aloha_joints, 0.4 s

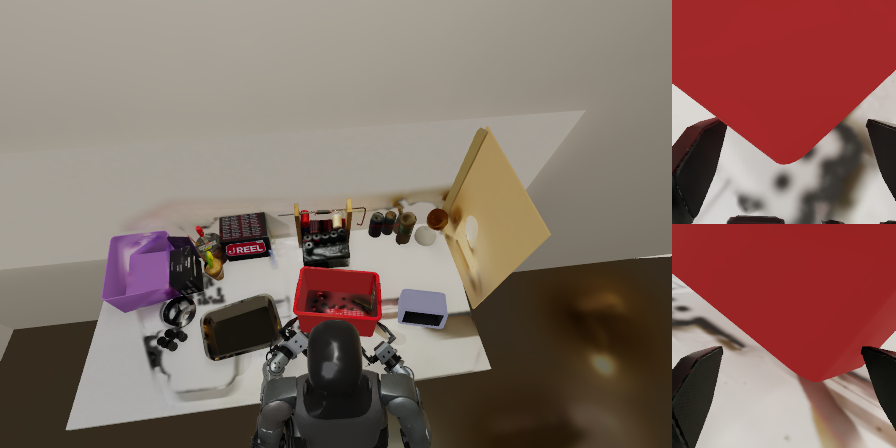R joints 13 -16 5 6 1 -43 30, 209 -105 64, 79 61 -3, 60 -77 23, 82. L joints 16 14 0 -29 17 0 -37, 228 91 61, 76 -55 -33, -64 -67 -36, 82. Camera -113 28 1227, 54 -3 -84, -3 -100 2
[0.287, 0.247, 0.002, -0.506, 0.289, -0.006, -0.647, 1.00, 0.224, -0.282, 0.095, 0.098, 0.022, -0.747, 0.527, 1.00]

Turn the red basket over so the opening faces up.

[0.291, 0.230, -0.029, -0.578, 0.328, 0.179, -0.693, 1.00, 0.256, -0.295, 0.113, 0.062, 0.054, -0.637, 0.548, 1.00]
